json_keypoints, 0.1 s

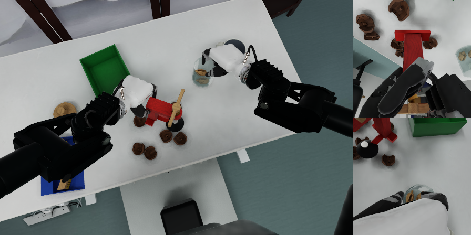R 506 -194 129, 11 52 -84, 99 1 14, 31, tips -18 138 186, -13 182 189, -25 143 149, -46 147 143, -68 151 138. L 427 -3 142, -30 -40 -87, 82 -57 -2, 37, tips 44 116 189, 44 189 193, 49 130 148, 69 135 140, 89 138 129. Camera 191 -17 810, 26 -7 -96, -26 -96 0
{"right": {"points": [493.2, -256.8, 230.3, 481.5, -194.3, 125.4, 531.5, -193.6, 132.4], "thumb": [-18.0, 137.9, 185.8], "index": [-13.4, 182.2, 188.6], "middle": [-24.9, 142.5, 149.0], "ring": [-46.3, 147.4, 143.3], "little": [-67.7, 150.8, 138.2]}, "left": {"points": [463.3, 45.0, 246.5, 450.7, -18.9, 141.7, 404.1, 13.7, 142.9], "thumb": [44.2, 115.6, 189.3], "index": [43.7, 188.8, 193.1], "middle": [49.3, 130.4, 148.4], "ring": [69.3, 134.6, 140.2], "little": [89.3, 137.9, 129.4]}}

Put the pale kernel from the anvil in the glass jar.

{"right": {"points": [456.2, -295.2, 214.5, 429.7, -212.0, 126.8, 489.9, -210.5, 130.8], "thumb": [-18.0, 137.6, 186.0], "index": [-13.4, 182.5, 188.6]}, "left": {"points": [477.5, 105.7, 279.6, 470.9, 43.5, 175.5, 436.8, 59.0, 175.2], "thumb": [44.1, 115.1, 189.3], "index": [43.7, 188.7, 193.1]}}
